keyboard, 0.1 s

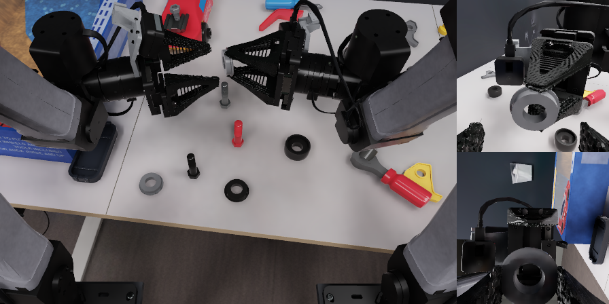R 7 380 390, -98 0 22, 0 100 1, 39. L -35 382 388, 98 0 21, 21 1 -98, 68. Camera 555, -1 85 53, 100 1 0

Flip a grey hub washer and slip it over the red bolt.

R> a1 s1 x39
